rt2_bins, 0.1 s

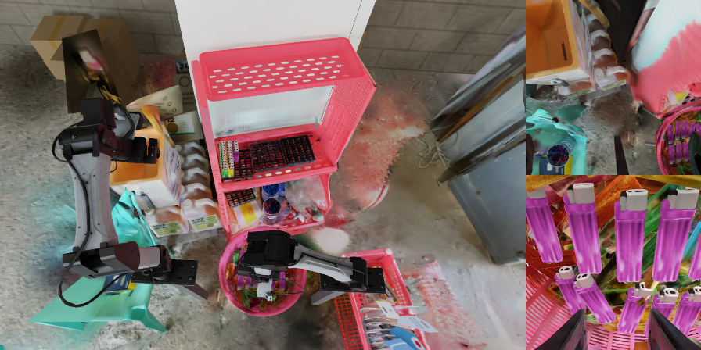R 58 -31 -260, 17 -3 -99, 2 100 -3, 40. L 272 347 303, 47 -2 -88, -2 -100 1, 98. Camera -161 -19 981, 48 2 -88, 4 -100 0

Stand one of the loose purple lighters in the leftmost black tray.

0 128 128 128 128 128 128 154 128 128 128 128 128 128 0
